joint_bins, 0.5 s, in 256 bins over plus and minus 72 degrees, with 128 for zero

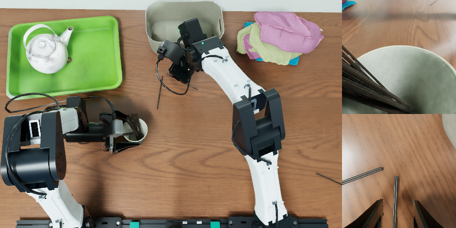R joints 23 139 115 -46 -15 -36, 491 -5 40, 21 36 -91, 87 -49 0, 25. L joints 6 114 48 -37 76 103, 274 118 63, 6 -97 -23, -100 -6 0, 66. Camera 44 39 904, 33 -3 -94, -1 -100 3

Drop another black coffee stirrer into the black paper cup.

128 130 125 132 128 128 73 128 128 128 128 128 128 183
